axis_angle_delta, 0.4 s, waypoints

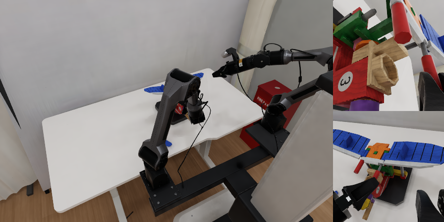R 265 -154 294, 68 42 -60, 39 -90 -19, 16. L 297 -22 178, 89 -37 -26, 2 -55 84, 12. Camera -392 449 840, 66 -33 -68, -45 -89 0

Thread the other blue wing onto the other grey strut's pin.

right position: -0.1 -0.1 0.0; rotation: -0.41 0.79 0.45 0.3; gripper: 1.5
left position: 0.2 -0.1 -0.4; rotation: 0.99 0.12 0.01 8.0; gripper: 0.0
